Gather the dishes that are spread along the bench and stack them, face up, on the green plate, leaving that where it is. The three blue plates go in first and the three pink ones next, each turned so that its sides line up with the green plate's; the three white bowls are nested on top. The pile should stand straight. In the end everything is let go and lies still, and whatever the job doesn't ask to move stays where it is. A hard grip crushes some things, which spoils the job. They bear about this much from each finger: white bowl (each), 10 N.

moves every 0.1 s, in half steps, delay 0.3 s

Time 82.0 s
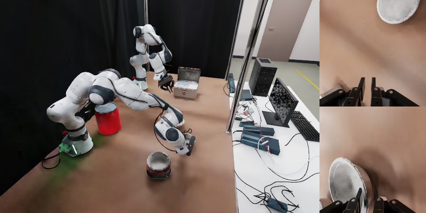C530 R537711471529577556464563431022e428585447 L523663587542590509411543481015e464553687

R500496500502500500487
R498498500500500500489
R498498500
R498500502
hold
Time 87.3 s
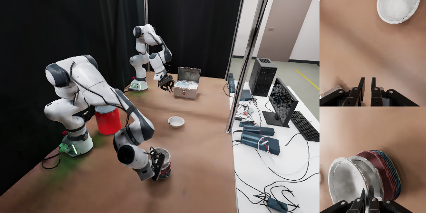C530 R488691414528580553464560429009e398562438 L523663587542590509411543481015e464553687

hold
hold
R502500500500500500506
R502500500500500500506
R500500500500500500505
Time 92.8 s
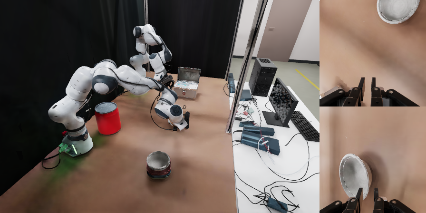C530 R527698515509577563490564424023e426579461 L523663587542590509411543481015e464553687

R511542533
R509530525
R508524520
R505518513
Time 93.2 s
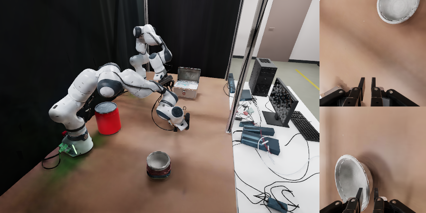C530 R528707523507577563490563423023e430584464 L523663587542590509411543481015e464553687

R502512509
R501504504
hold
hold
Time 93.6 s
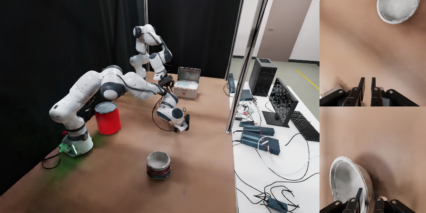C530 R529711526507577563490563423023e432587465 L523663587542590509411543481015e464553687

hold
R504502499500500500486
R504502499500500500486
R502502498500500500489
hold
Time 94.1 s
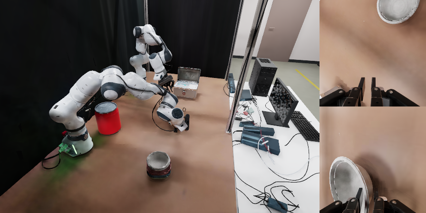C530 R530710526508577563490564423015e432588465 L523663587542590509411543481015e464553687

hold
hold
R500494500
R500486500
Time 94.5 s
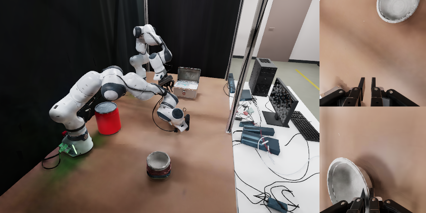C530 R530711526508577563490564424009e432588465 L523663587542590509411543481015e464553687

R500464500
R498448500
R497438497
R495438497
R497456497
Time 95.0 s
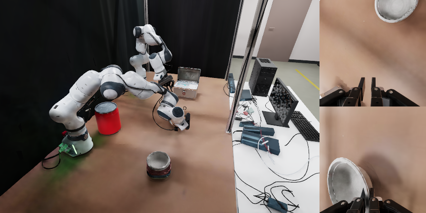C530 R530705527508577563490564424009e431585465 L523663587542590509411543481015e464553687

R496472499
R496492499
hold
hold
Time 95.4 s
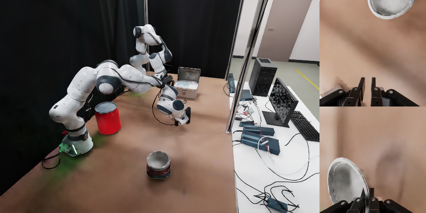C530 R530695526508577563490564424009e427579465 L523663587542590509411543481015e464553687

hold
R494496488
R492494480
R482488453500502500500
R475484437
R463476410500506498500
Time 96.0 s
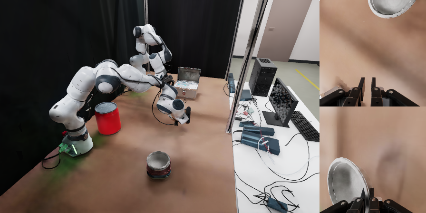C530 R529694524508577563489563423009e425577464 L523663587542590509411543481015e464553687

R458472394500508498500
R453472383498510500500
R452472385498510500500
R454470385498512500500
